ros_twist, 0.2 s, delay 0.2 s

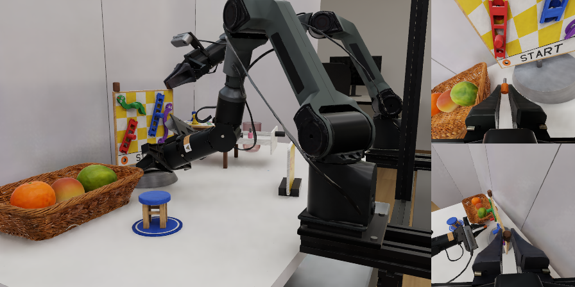R 507 -1 253, 44 76 -48, 87 -50 1, 16. L 468 168 61, 91 13 -40, -6 -91 -42, 14. Camera -123 877 282, 48 -86 -18, -87 -49 0

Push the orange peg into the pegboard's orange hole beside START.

right_twist: {linear: {x: 0.000, y: 0.000, z: 0.000}, angular: {x: 0.00, y: 0.00, z: 0.00}}
right_gripper: {position: 0.000}
left_twist: {linear: {x: 0.027, y: -0.004, z: 0.003}, angular: {x: 0.00, y: 0.03, z: -0.05}}
left_gripper: {position: 0.000}
